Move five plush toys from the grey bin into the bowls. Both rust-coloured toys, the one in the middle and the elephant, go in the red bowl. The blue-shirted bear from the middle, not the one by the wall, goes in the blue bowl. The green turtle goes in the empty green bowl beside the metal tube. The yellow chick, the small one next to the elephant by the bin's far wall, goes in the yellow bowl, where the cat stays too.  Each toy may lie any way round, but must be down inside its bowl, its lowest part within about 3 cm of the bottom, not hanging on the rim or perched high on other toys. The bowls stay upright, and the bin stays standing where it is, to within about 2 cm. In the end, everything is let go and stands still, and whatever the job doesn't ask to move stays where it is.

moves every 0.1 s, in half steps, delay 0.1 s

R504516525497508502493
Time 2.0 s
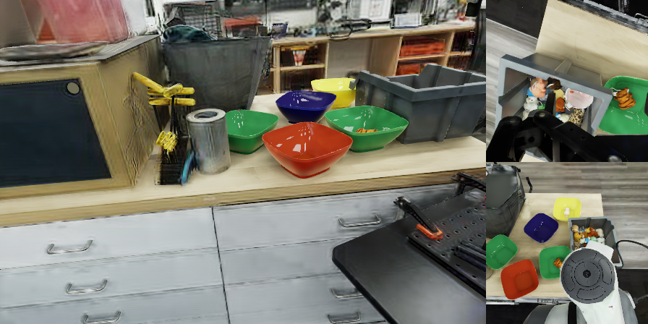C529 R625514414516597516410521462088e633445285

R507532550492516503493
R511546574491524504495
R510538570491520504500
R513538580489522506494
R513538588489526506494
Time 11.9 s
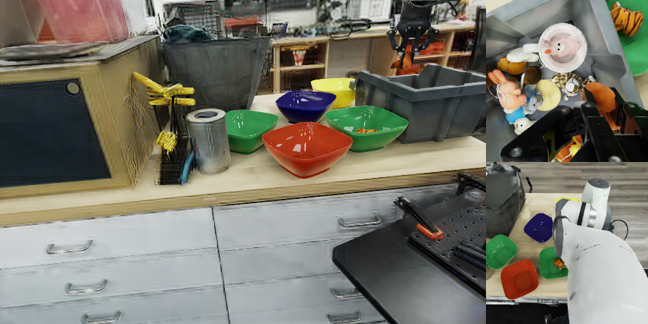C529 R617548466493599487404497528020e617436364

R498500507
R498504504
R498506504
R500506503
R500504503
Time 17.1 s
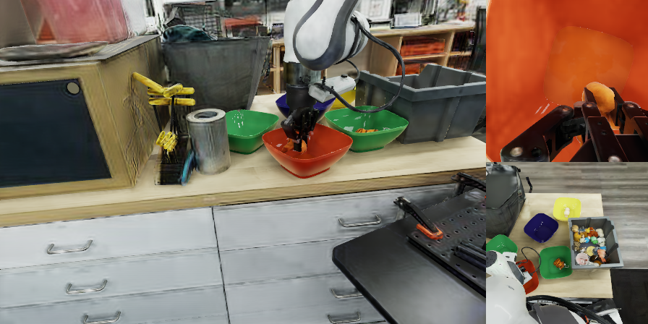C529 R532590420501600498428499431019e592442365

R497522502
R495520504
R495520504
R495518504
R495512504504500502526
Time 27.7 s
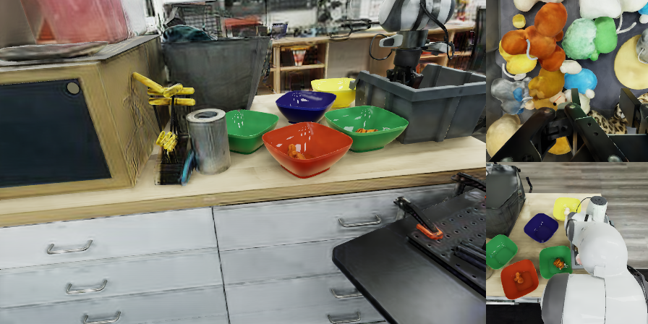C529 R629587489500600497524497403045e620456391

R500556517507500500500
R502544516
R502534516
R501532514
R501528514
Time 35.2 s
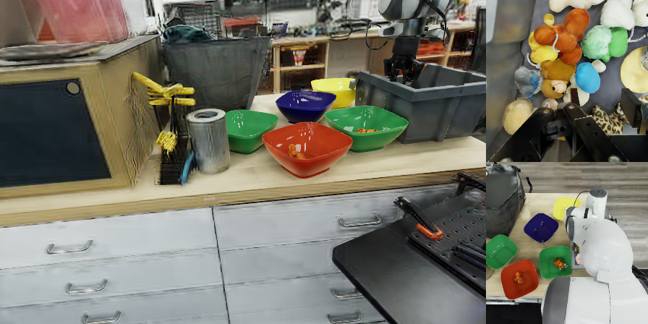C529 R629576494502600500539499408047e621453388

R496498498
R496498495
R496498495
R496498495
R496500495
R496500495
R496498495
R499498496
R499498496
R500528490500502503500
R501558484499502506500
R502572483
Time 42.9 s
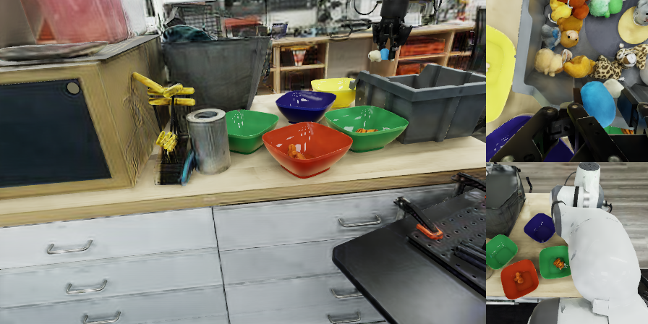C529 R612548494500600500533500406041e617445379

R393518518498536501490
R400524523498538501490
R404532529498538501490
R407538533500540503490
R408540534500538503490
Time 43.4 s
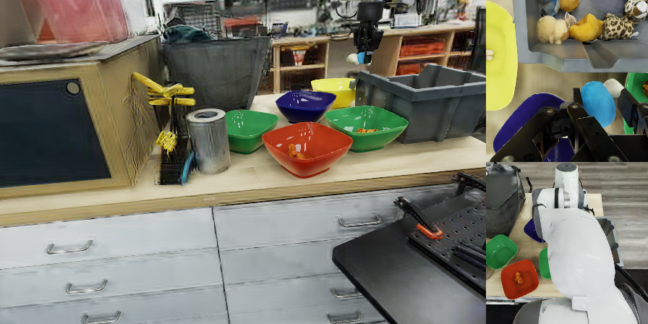C529 R592551494500600500510500400041e611447381

R408548534500538503490
R407552533498538501490
R407554533498538501490
R410560533498538501490
R412564533498540501490
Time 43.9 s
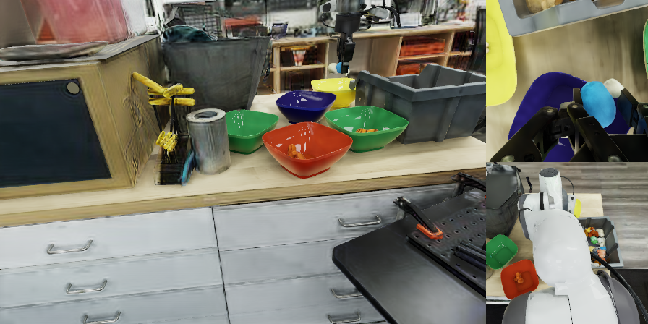C529 R577558496500600500488500401041e605452385

R415566534500540503490
R420572533500540503490
R422578533500540503490
R428578531498538501490
R436586528497532502490
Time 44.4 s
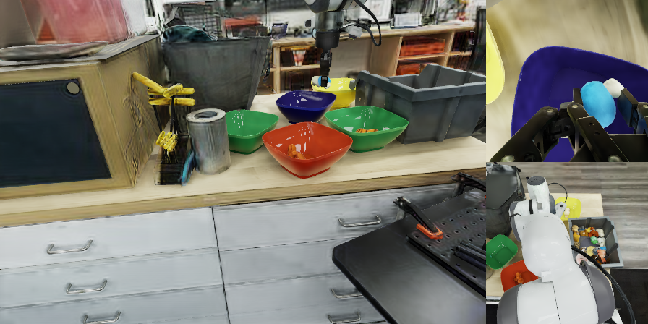C529 R564570498500600500466500406041e599459391

R443592528498524504490
R449592526498518504490
R461574525498514504490
R470566523498510504490
R477558522500508503490
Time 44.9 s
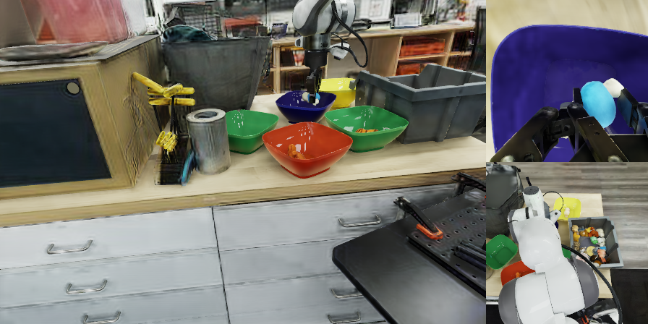C529 R557584499500600500458500409041e595467395

R482554519500506503490
R482550516500506503490
R484546515498506504490
R484540515498506504490
R484536515498504504490
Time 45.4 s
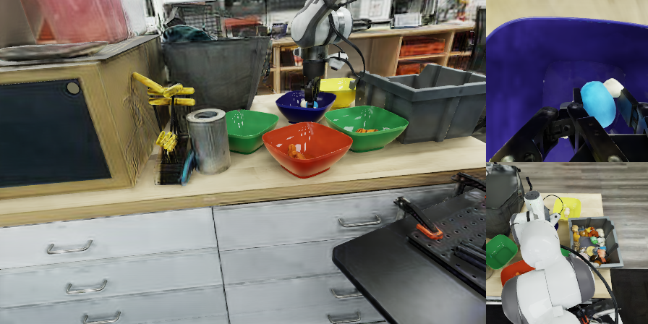C529 R556590499500600500457500410041e594472398

R482534513498504504490
R482534513498504504490
R482534513498504504490
R482528513498504504517
R484524512498504504517
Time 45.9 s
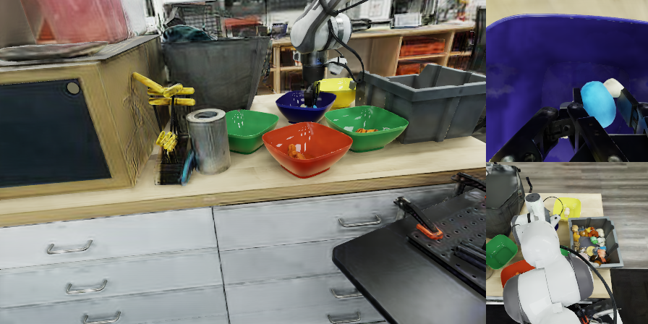C529 R556594500500600500457500410041e593474399

R484518512498504504517
R483516510498504504511
R483514510498504504500
R484516509498504504500
R487514510
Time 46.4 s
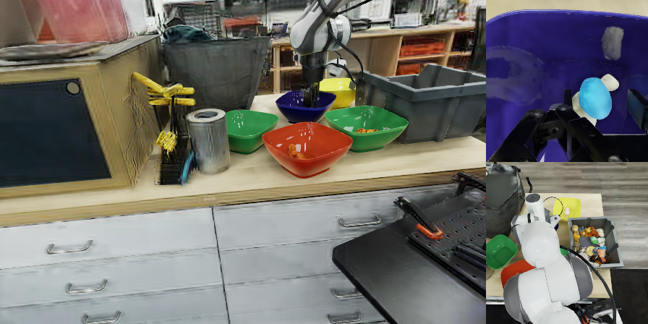C529 R555595500499600500456500410058e593475399

R490512507
R495506504
hold
R503496498
R504494495
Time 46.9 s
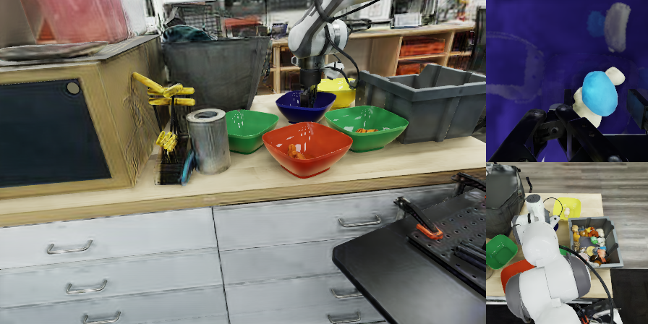C529 R554597502498600500455500410058e592478400

R504494495
R504496495
R504496495
R502496496
R502496496
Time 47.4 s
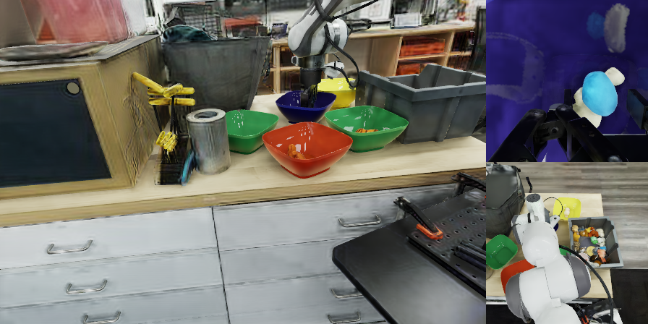C529 R554596502499600500455499411058e592478400

R502496496
R502496496
R502496496
R502496496
R502496496
R502498496
R502498496
R502500496
R502500496
R502500496
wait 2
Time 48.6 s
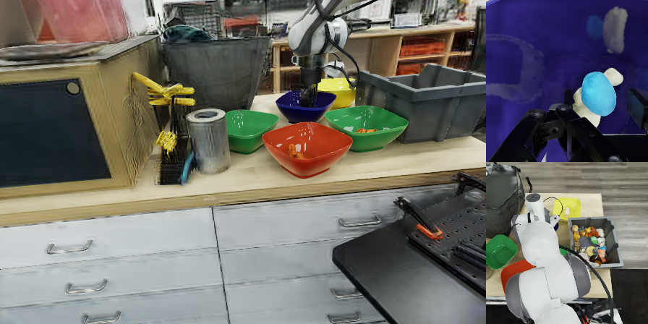C529 R554596501499600499455499411058e592477400

hold
hold
hold
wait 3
R501456502
R506408501
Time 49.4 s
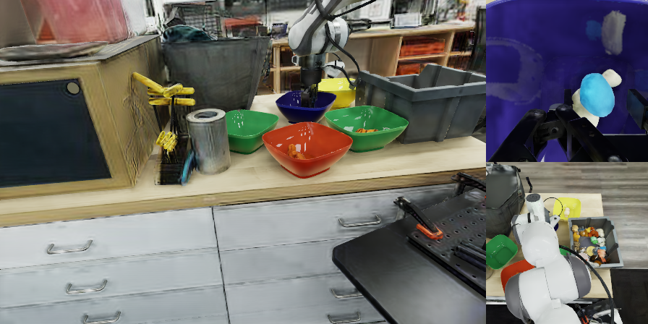C529 R554595501499600499455499411058e593475399

R526372498499510498500
R547350492499518498500
R575356486499526498500
R593370480499532498500
R606386475499534498500
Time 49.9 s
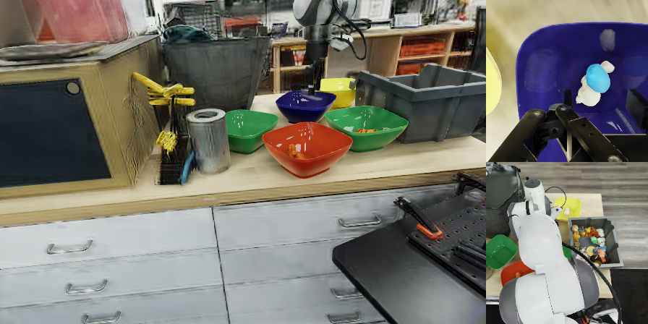C529 R563570503500600501446501416058e597464393

R611396474497534500500
R615408473497538500500
R619416475497540500500
R612444479498538501495
R602468479498536501495
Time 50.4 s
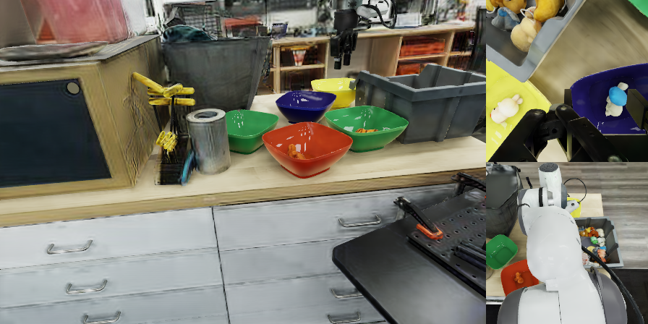C529 R586552500502600501427502432057e604452386

R591486481498534501500
R586500485500532500500
R584504489500528500500
R585504493503526500500
R562502499503518500500
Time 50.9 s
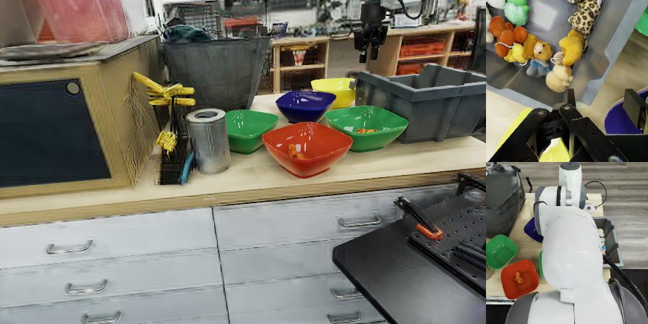C529 R604550497503600499415502447053e609448382

R561502501504518502500
R565504503506518501500
R578506504506520501500
R562504506506516501500
R565510506506518501500
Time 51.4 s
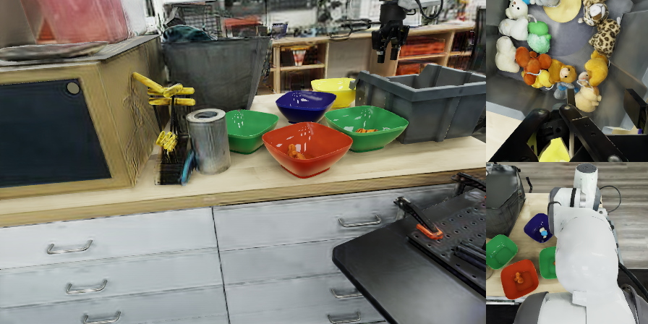C529 R620551494504600498408503460053e613447381

R566516508506522501500
R575522506506524501500
R557518509506518501500
R551536511506514501500
R544554515504512499500
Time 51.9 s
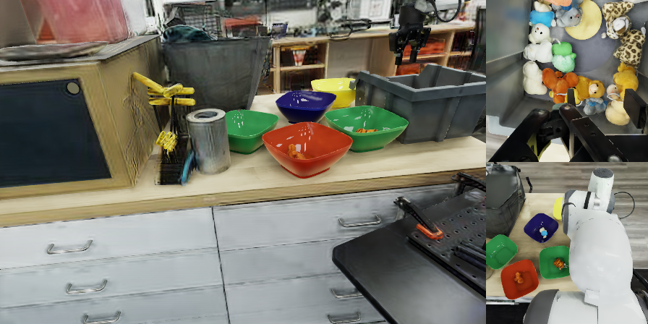C529 R633554493504600498404503472053e616447381

R545570516504510499500
R536564521504506499500
R525566524504504499500
R514560525
R505556526
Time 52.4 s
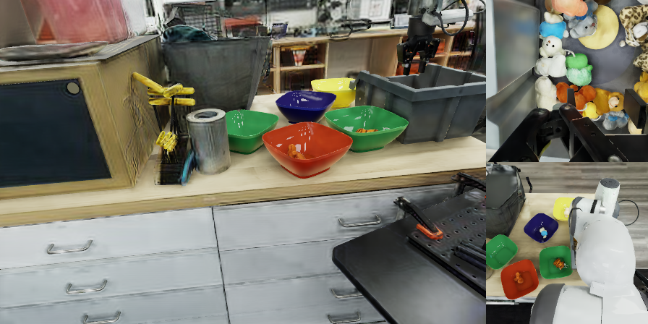C529 R640564491504600498403503478053e617449384

R503552528
R503546528504496499500
R503540528506496501500
R502534526506496501500
R504532525506496501500
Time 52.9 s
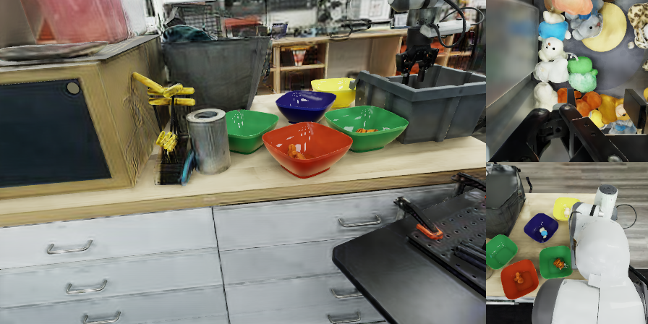C529 R640570491504600498402504478053e617451386

R501532524506496501500
R501532524504496502500
R501528524504496502500
R499522526504494502500
R498518527506494501500
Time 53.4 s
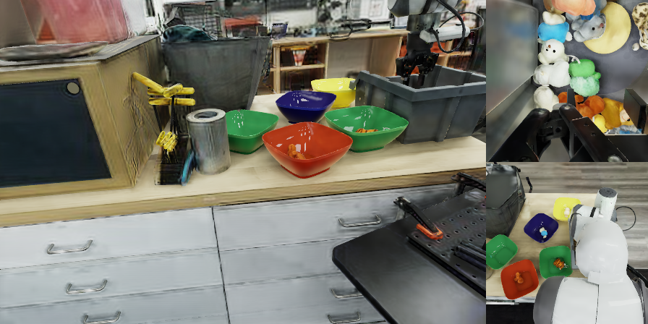C529 R641573491504600498402504479053e617452387

R498514527506494501500
R498514527506494501500
R498514524504494502500
R498512521503494500500
R500508517
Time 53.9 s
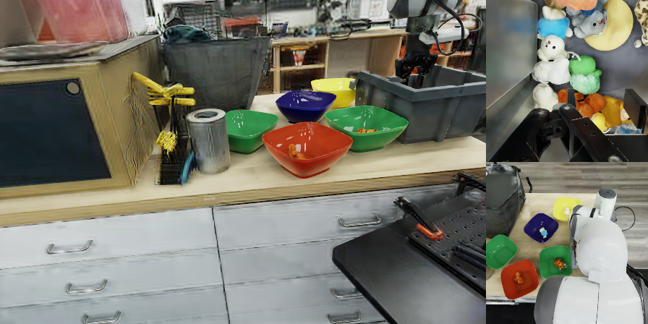C529 R640575492504600500403504478053e618453388

R502504516
R501500512
R500498507
hold
hold
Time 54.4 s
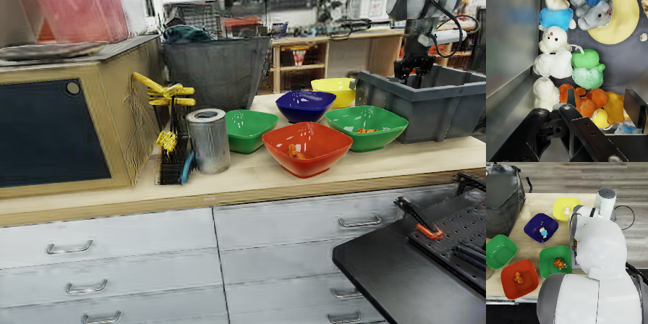C529 R641575495504600501403504476053e618455390

R499498496
R499498496
R499500496
R499500496
R499500496
R499500496
R499500496
R499500496
R498528494498498501500
R497558492500496503500
R495570494500494503500
R499580498
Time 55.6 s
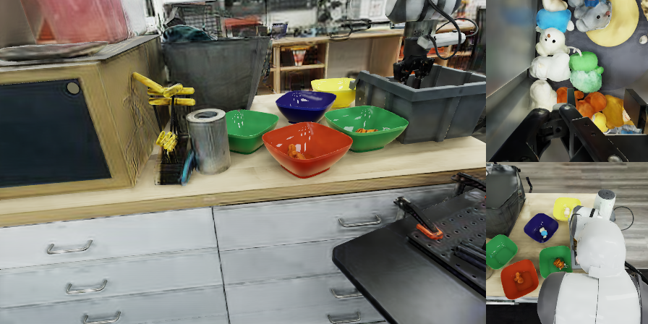C529 R640580493503600499403503475053e618456391

R502582503
R502570506
R503560508
R504542509
R504530512
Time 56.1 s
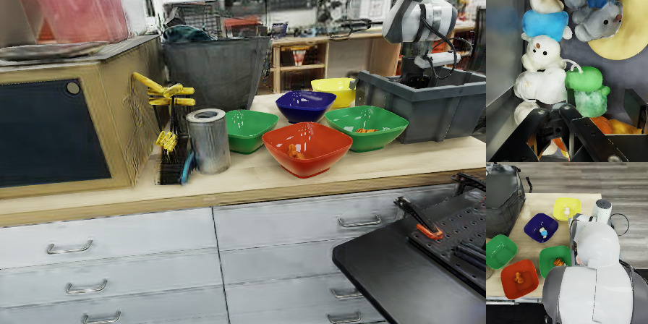C529 R640592492503600498403502474053e618461395

R504520512
R502516513
R502514513
R502514513
R502512513
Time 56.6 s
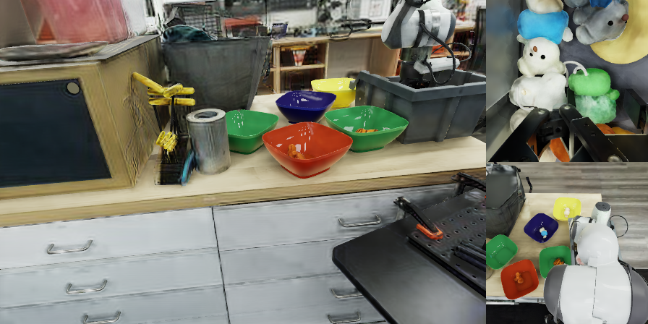C529 R640595492503600498403502474053e619463397

R502510513
R504508512
R505506514
R504506512504498499460
R503504508503498500460
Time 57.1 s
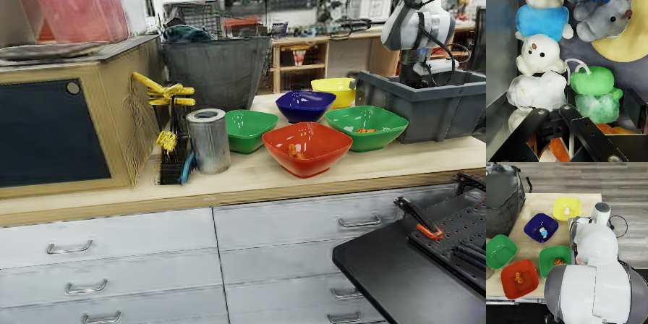C529 R640596493503600500404503474050e619464397

R502502503500500500460
R501500502500500500460
R500500500500500500468
R499500498500500500470
R499500498500500500470
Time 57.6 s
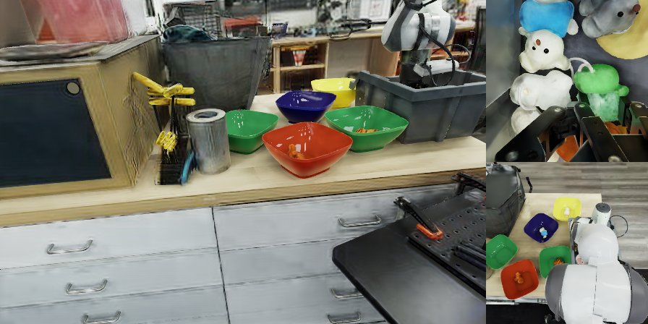C529 R641597494503600501404503474030e619463397

R499500498500500500470
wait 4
R497472500
R496444498
R493400498
R488360491
R473334480
R462326469
R449332459494500495490
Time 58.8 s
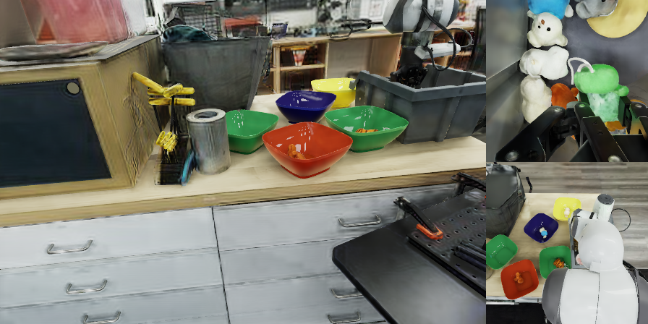C529 R637578498501600503404501472030e618456391

R440342450494502495490
R435354444492504493490
R434360439492504493490
R461400445492504493490
R485440451494506495490
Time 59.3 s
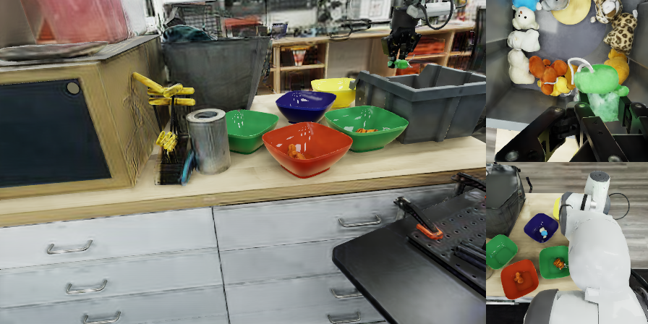C529 R623551495500600503404501471030e616447381

R507474457494506495490
R517492462492506493490
R516496465494506492490
R514492469495504494490
R511488474496504495490
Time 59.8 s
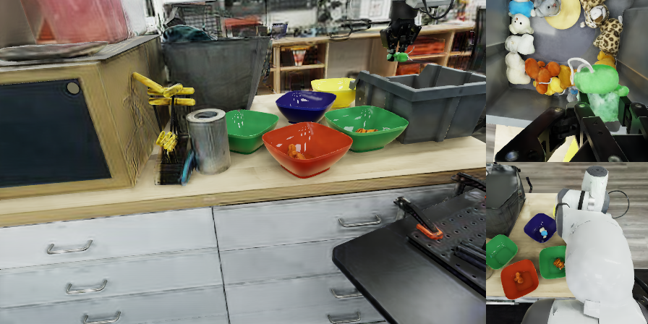C529 R623550492501600502404502473030e615444377

R504486479
R500488487
R498494494
hold
R500504503
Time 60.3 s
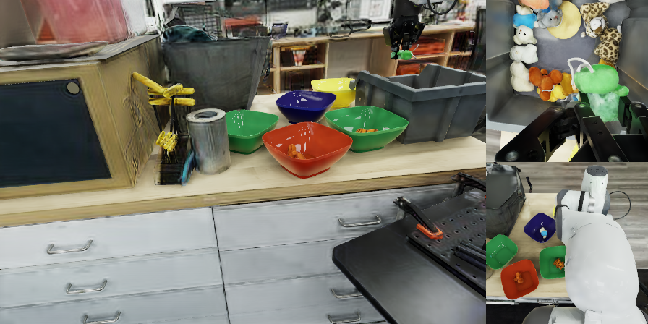C529 R623547489503600500404503474030e615442375

R501506504
R502504506
R500504507
R500502507
R500502507
R500502507
R500502507
R470502500498506501490
R442502493497512502490
R415502487496516505490
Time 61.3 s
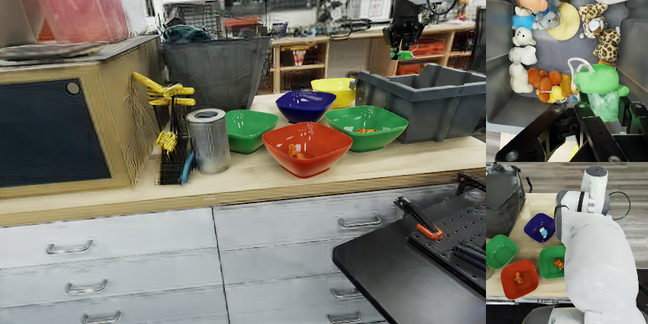C529 R621548489502600500403502476030e615442375

R428502487496512505490
R423504481495514506490
R422504476493518508490
R410506473493522510490
R426504475494516509490
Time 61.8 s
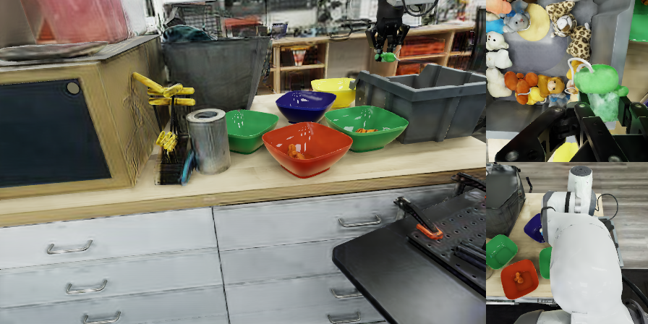C529 R607548487501600498401501485030e612442374

R421506475493516510490
R417508473493518510490
R406510471492522513490
R424508475494518512490
R421510475493518510490
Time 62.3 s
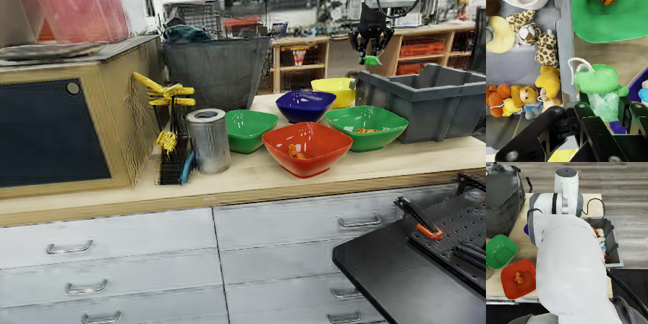C529 R593550484498600496400497495030e609442374

R418514474493520510490
R407518473494522512490
R425516477494516509490
R423518478494516509490
R418520481496520511490
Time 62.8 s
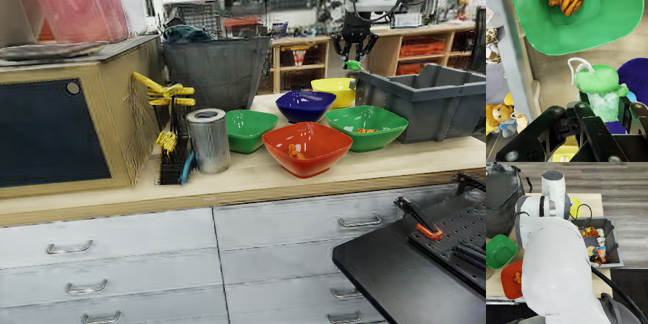C529 R580552480495600494400495504030e606443374

R407524480495522514490
R426520485496518511490
R422522486496518511490
R418522487497520512490
R405524487497522512490
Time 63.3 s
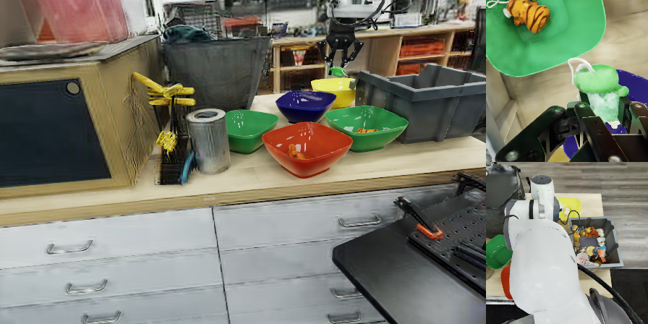C529 R566555475490599491401492515030e602444375

R424520492498518511490
R420520490498518511490
R416522491498520511490
R404524489497522512490
R422520493497518510490
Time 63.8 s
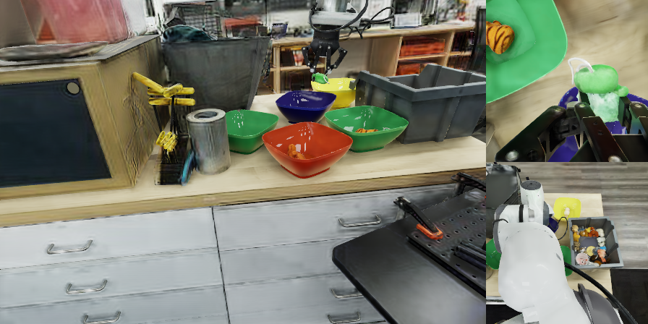C529 R552559472486599490404489525030e599445375

R420520493497518510490
R414520495496520511490
R402522493497524512490
R420516497498518511490
R418520497497518510490
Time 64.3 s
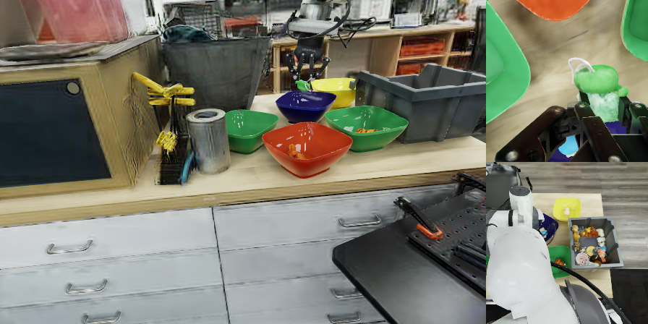C529 R539563468482598490407487535030e595448376

R412520496496520511490
R401522495494524512490
R419518499496518511490
R416520498496520511490
R412520496497520512490
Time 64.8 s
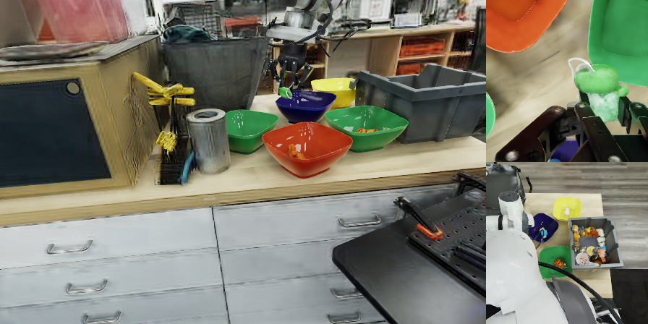C529 R526566465479597490411485544030e590450378

R401522495495524514490
R420518497496518511490
R418524497496520511490
R416532498496522511490
R406538495495526514490
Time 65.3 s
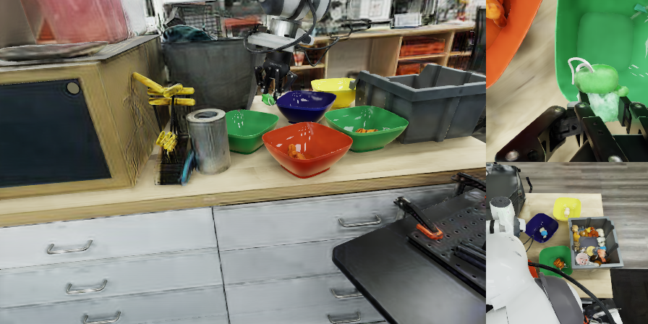C529 R512570463474596490417483553030e585454379

R423532498496520511490
R429544499496516511490
R433554501497514510490
R431562502497514510490
R442554503496512508490
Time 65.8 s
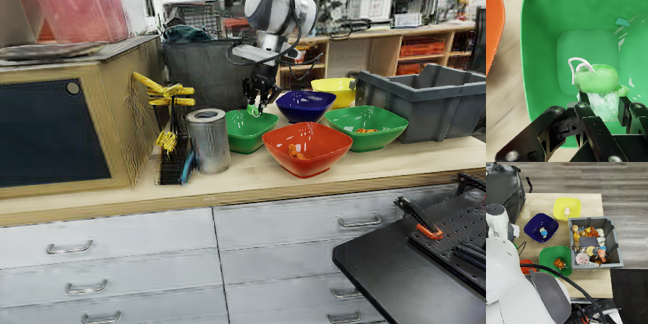C529 R501579460471595491422482560030e580459381

R451552505498510507490
R462546509498508507490
R467542510499506508490
R470538510499506508490
R472532509499506508490
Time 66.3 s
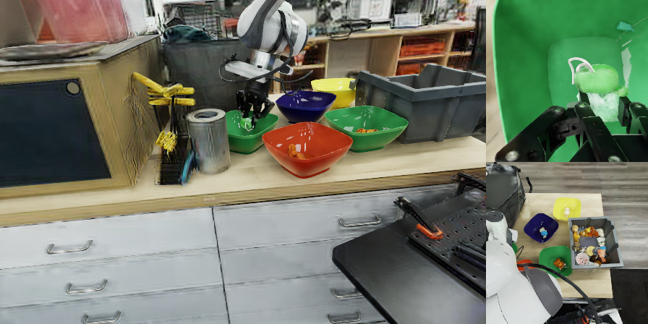C529 R497588459471595491424482562030e577465384

R473526508500504507490
R475520506499504506490
R475518506499504506490
R478518507499504506490
R478520507500504507490
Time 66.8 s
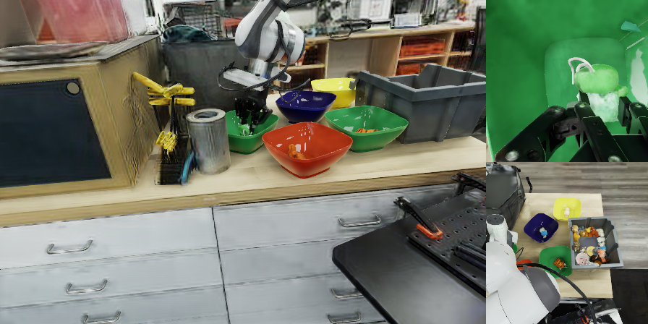C529 R495592459471595491423482562030e575468385

R480514507500506507523
R480510507498506507523
R483504508498504507523
R483500508498504507516
R485500506498504507507
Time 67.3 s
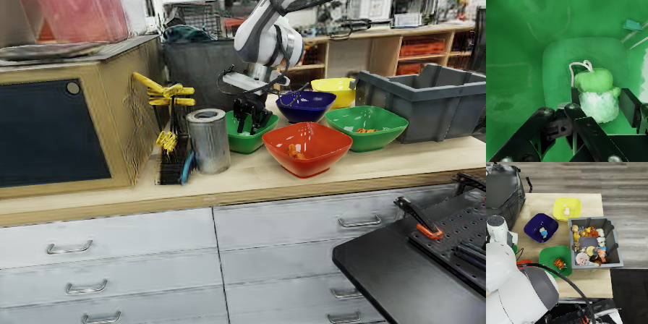C529 R495594459470595491424482562053e574470385

R485500504498504507500
R488502504499504506500
R492502503
R495502504
hold
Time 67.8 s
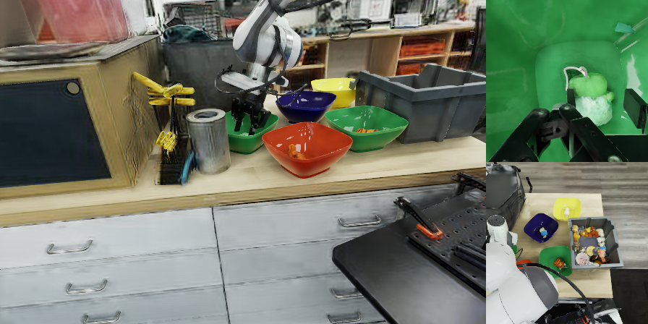C529 R493594460468594491426481564053e574470386

hold
hold
hold
hold
hold
